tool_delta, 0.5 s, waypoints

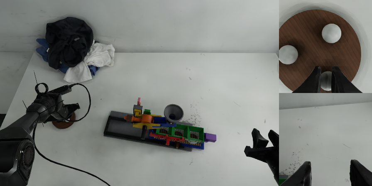R 349 512 217, 11 42 90, 99 -2 -12, 36. L -314 735 391, -13 96 26, 88 -1 47, 11. Camera 774, 0 82 57, 100 0 0

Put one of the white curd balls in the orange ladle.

R500500500500500500501 L492497503501498500529
